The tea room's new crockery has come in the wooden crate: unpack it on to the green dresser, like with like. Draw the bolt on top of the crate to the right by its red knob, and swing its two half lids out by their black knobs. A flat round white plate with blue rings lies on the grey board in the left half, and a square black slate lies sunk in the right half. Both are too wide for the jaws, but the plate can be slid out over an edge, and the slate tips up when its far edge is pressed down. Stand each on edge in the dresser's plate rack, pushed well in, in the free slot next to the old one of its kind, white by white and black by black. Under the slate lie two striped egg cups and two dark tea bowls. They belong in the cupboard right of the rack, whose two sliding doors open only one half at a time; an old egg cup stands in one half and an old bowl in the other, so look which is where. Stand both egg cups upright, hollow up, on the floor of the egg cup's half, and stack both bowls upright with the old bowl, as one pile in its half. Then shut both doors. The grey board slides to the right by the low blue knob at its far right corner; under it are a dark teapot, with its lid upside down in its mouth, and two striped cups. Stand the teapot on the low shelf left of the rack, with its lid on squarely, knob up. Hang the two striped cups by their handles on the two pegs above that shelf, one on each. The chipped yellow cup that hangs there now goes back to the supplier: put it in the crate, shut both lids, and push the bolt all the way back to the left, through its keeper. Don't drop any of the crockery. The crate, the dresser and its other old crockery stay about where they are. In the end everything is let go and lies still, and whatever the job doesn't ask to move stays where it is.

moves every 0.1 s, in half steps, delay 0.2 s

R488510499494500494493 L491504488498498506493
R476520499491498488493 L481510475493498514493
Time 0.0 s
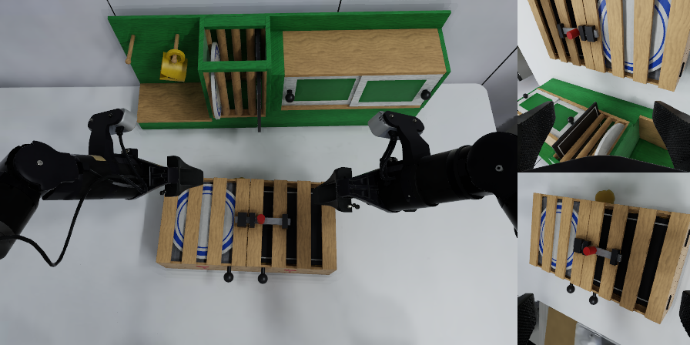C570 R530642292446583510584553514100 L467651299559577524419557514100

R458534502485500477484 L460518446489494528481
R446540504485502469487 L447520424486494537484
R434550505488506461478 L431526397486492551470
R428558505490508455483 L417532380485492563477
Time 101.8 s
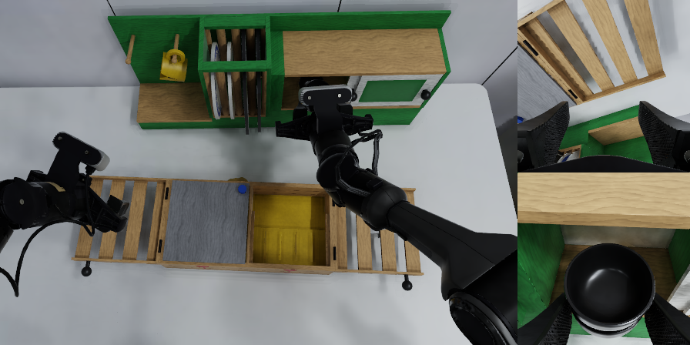C570 R525663346494551586600499507050 L435663295517593532411501546070

R500506544
R500506544
R498508536
R499508528
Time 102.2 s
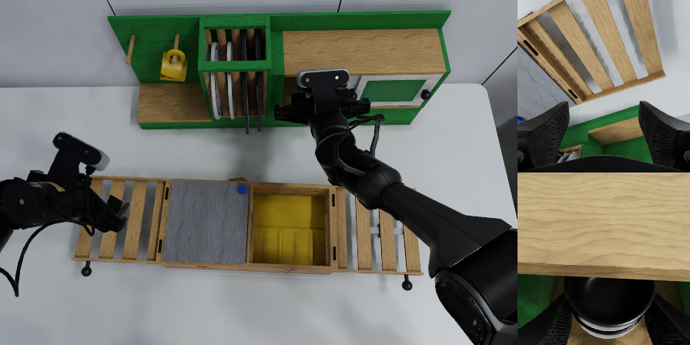C570 R525664354495551586600499507050 L435663295517593532411501546070

R499512514
R500516506
R500520500
R500520500
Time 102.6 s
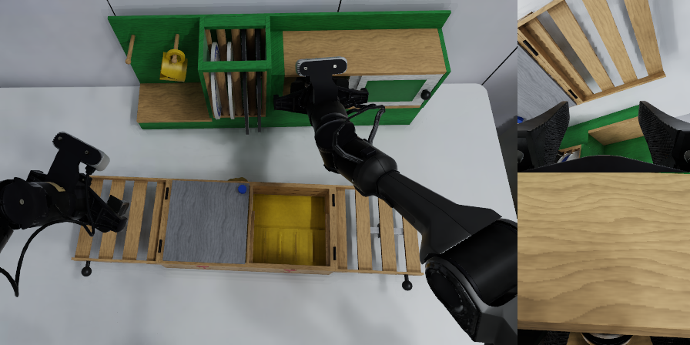C570 R525665358495551586600498507050 L435663295517593532411501546070

R500514500
R502510500
R502508498
R502506498
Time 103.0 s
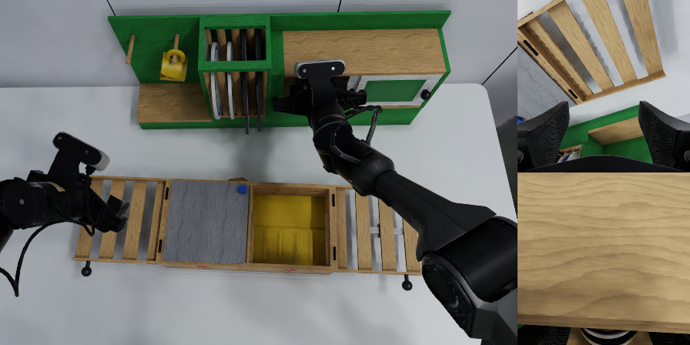C570 R525666358495551586600498507050 L435663295517593532411501546070

R502506498500500504514
R502506498500500504510
R502508498
R500510494
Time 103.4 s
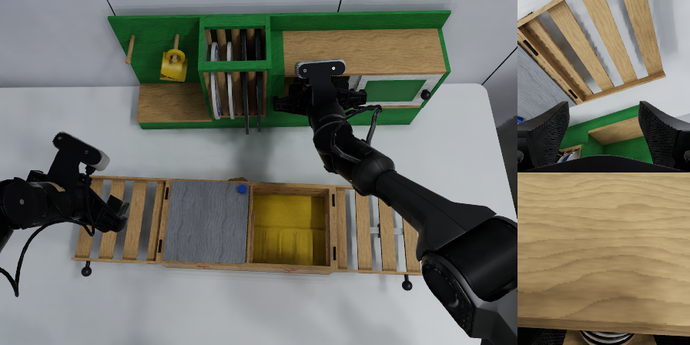C570 R525666358494550586600499507061 L435663295517593532411501546070

R500510494
R500508496
R500504498
hold
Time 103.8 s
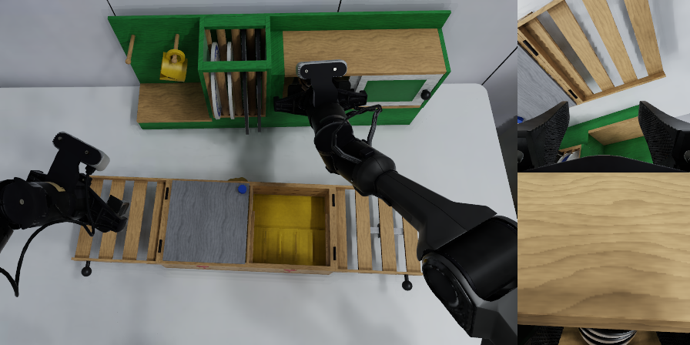C570 R525667358494551586600500507060 L435663295517593532411501546070

hold
hold
R500500490
R501500478
R502496464
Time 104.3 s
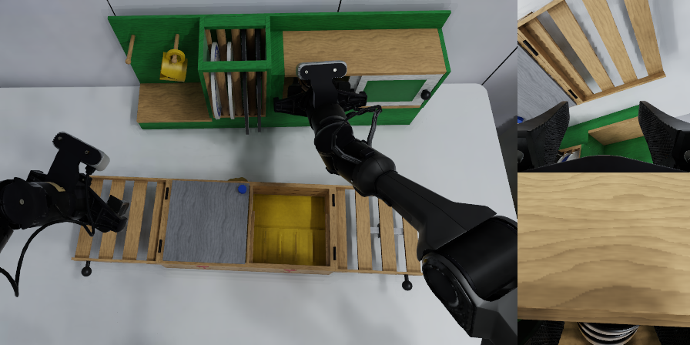C570 R525667357494551586600500507060 L435663295517593532411501546070

R502486458
R503478442
R501478428
R519476425514504497492
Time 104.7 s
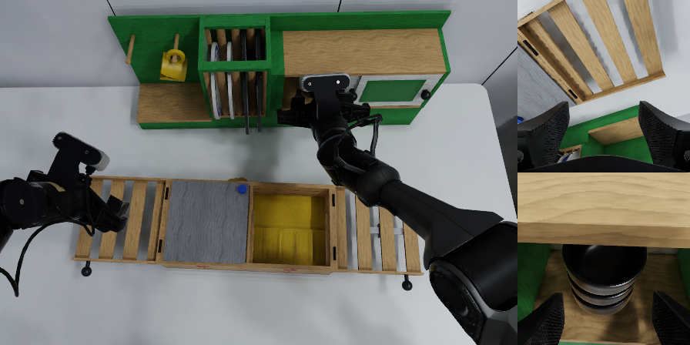C570 R527669350494553585600500507060 L435663295517593532411501546070

R539474428524506495492
R568468457540504498480
R587462486550502502483
R572460503546498508486
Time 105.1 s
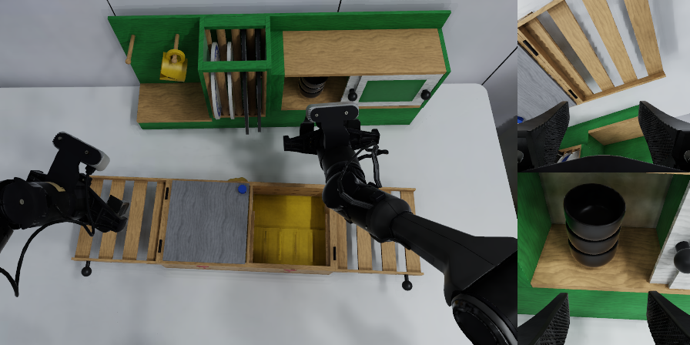C570 R532668337497546588600496506045 L435663295517593532411501546070

R556462511535496514493
R526470509524496509500
R510478504514498505500
R502484502508500502500
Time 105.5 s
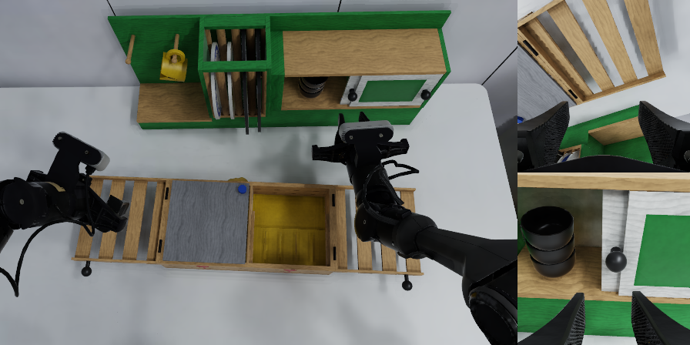C570 R543664338494529595600499507031 L435663295517593532411501546070

R502490502
R502490502
R502490502
R502492502
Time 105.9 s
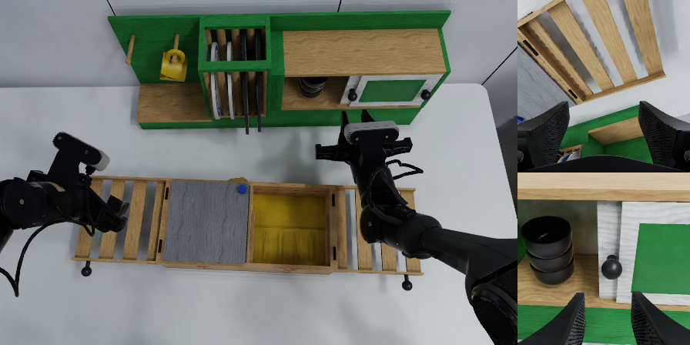C570 R543664338493527596600500507031 L435663295517593532411501546070

R502494502
hold
hold
hold
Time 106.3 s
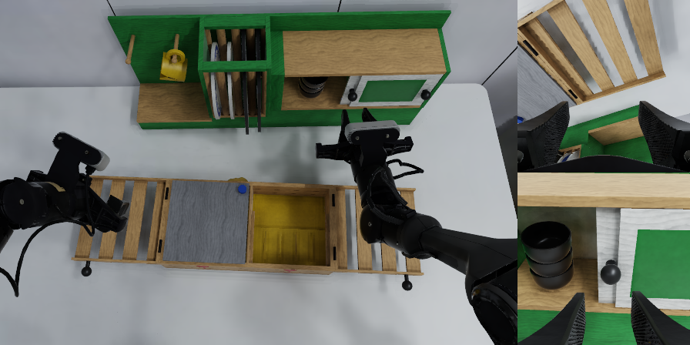C570 R543663338493526596600500507031 L435663295517593532411501546070

R486502505500502502505
R472504509500502504505
R447508518498504506515
R427510523498506508513
R419512526496506508517
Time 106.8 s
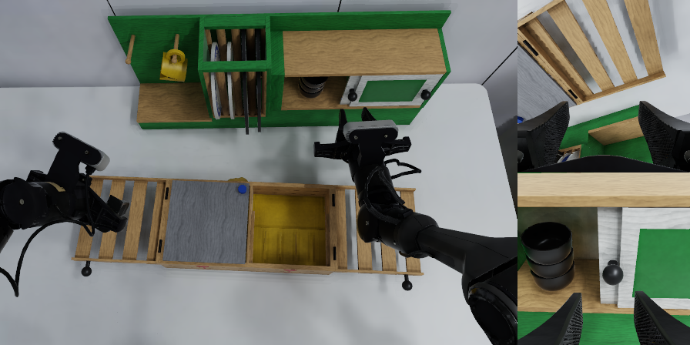C570 R540663339495526596600502505041 L435663295517593532411501546070

R417518526494506508512
R440516537494504506507
R462514546
R480510553
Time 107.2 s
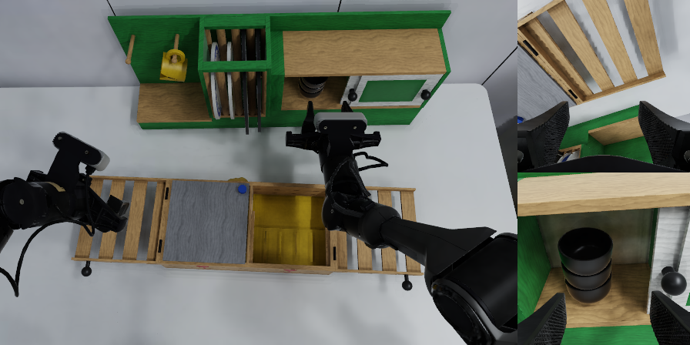C570 R528665344497526596600507501059 L435663295517593532411501546070

R489508556
R495506558
R497506558
R496506550
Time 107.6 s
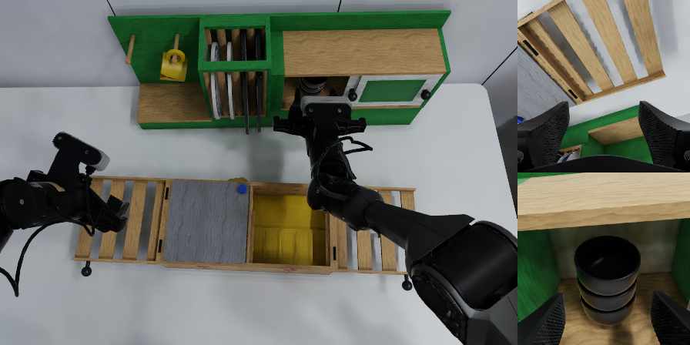C570 R526665352497527596600508501059 L435663295517593532411501546070

R496506544
R495506528
R495506514
R496506506
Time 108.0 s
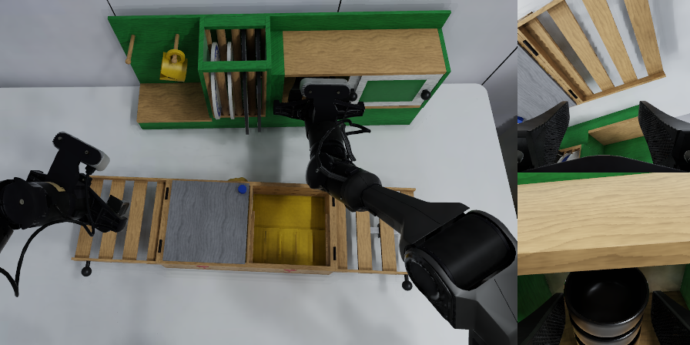C570 R526666359497527596600508501059 L435663295517593532411501546070

R496506504
R496506504498498500486
R494506504498498500486
R496502504498500500493
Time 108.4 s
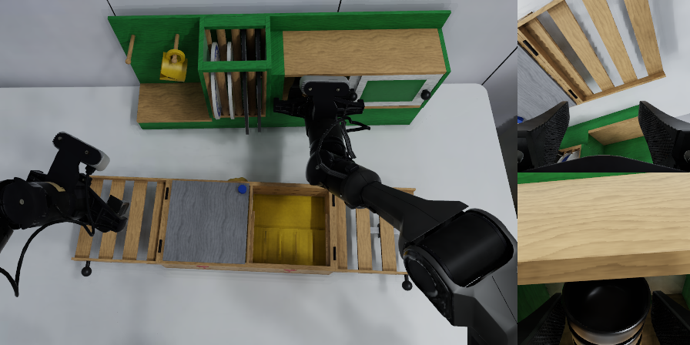C570 R526666360497527596600508501053 L435663295517593532411501546070

hold
hold
hold
R498502498500500500506
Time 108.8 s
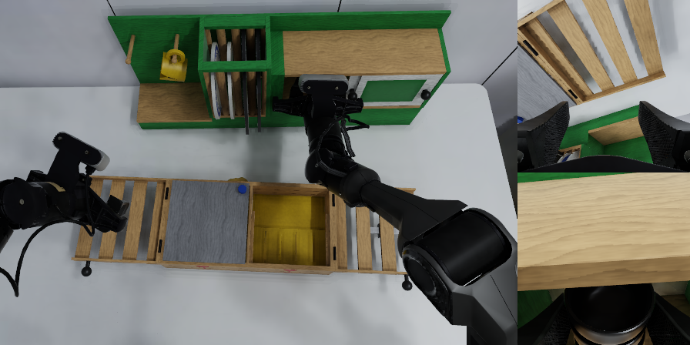C570 R525666360497528596600508501050 L435663295517593532411501546070

hold
R500502500496500498500
R500502500492500494500
R500502500488500491500
R500502498484500489500
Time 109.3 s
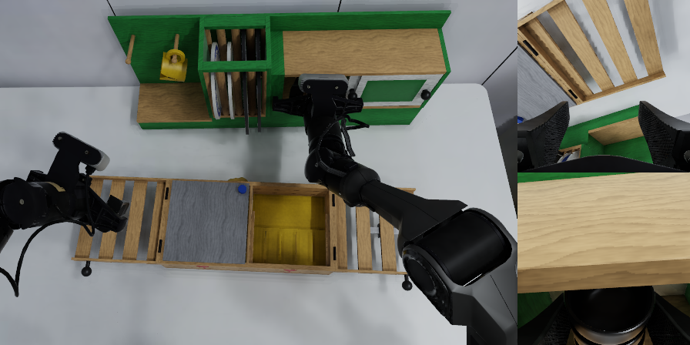C570 R525666361497529596600506501050 L435663295517593532411501546070

R500504496484500491500
R500504494486498491500
R500504494490498496500
R498502496494498498500
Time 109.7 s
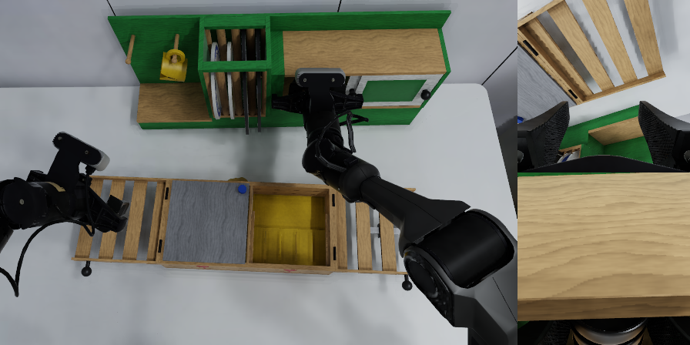C570 R525666361499535594600501500050 L435663295517593532411501546070

R498502496
R498502496
R498502496
R498502496
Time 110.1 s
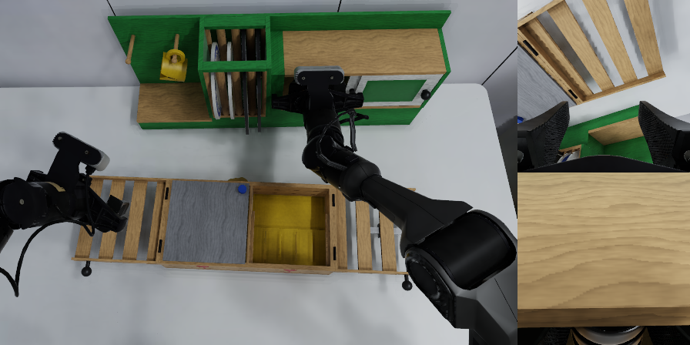C570 R525666361500537593600500500050 L435663295517593532411501546070

R498502496498500500514
R500502498500500500510
R500500498500500500505
R502496500
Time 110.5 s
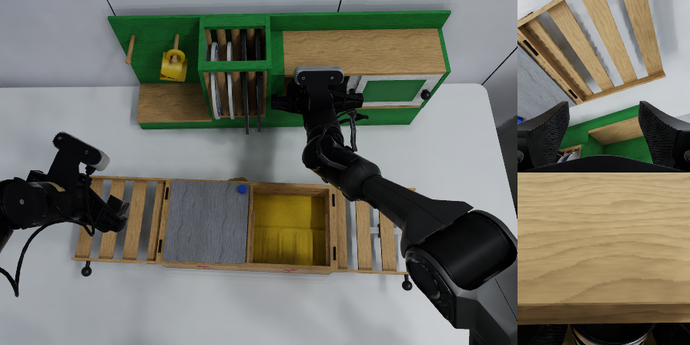C570 R525667360499538592600500501061 L435663295517593532411501546070

R502494502
R502494502
R502494502
R500494502
R500494500
R502496500
R502496502
R502496502
hold
